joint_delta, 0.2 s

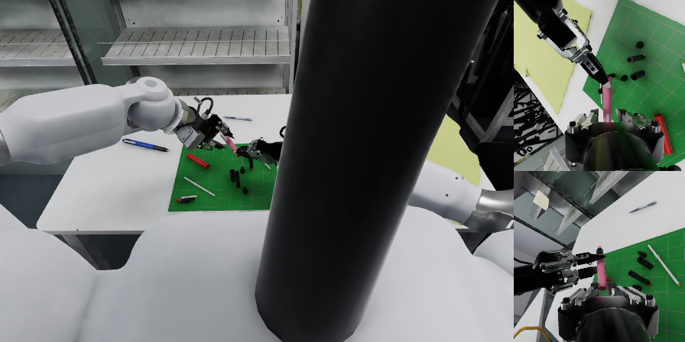R joints -15 49 -33 103 117 -18 21, 545 81 98, 48 77 -42, 26 -59 -77, 15. L joints -31 -37 75 -99 12 -6 35, 593 108 95, 48 -44 -76, -37 69 -63, 31. Camera -102 29 688, 70 1 -71, -2 -100 -3

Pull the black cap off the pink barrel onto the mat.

R500500500500500500500485 L500470492628444340505501
